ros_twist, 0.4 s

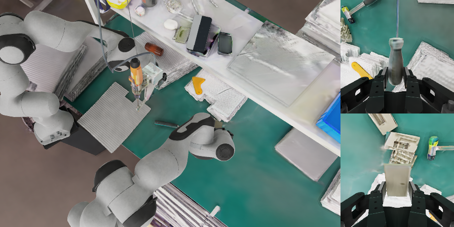R 677 -232 161, 35 33 -88, -68 73 0, 39. L 586 146 210, 33 -23 -92, -34 88 -34, 26. Camera 325 -323 1369, 16 23 -96, 83 -56 0

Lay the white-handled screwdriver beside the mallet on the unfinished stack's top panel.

right_twist: {linear: {x: 0.111, y: 0.073, z: 0.045}, angular: {x: -0.02, y: 0.00, z: -0.08}}
right_gripper: {position: 0.000}
left_twist: {linear: {x: 0.018, y: 0.121, z: 0.071}, angular: {x: 0.23, y: -0.14, z: 0.09}}
left_gripper: {position: 0.000}
